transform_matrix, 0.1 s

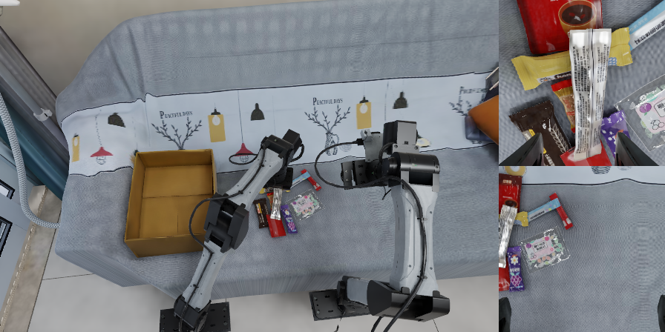R 273 -271 303, 48 1 -88, 2 -100 -1, 98. L 371 -66 91, 5 -2 -100, -23 -97 1, 49. Camera -89 48 985, 53 -3 -85, -10 -99 -3
right matrix: 0.879 0.016 0.476 0.273 0.010 -1.000 0.014 -0.271 0.476 -0.008 -0.879 0.303; gripper: 0.098
left matrix: 0.971 -0.235 0.050 0.371 -0.234 -0.972 -0.023 -0.066 0.054 0.010 -0.998 0.091; gripper: 0.049

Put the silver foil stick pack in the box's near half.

left matrix: 0.974 -0.226 -0.012 0.358 -0.226 -0.974 0.009 -0.071 -0.014 -0.006 -1.000 0.079; gripper: 0.048
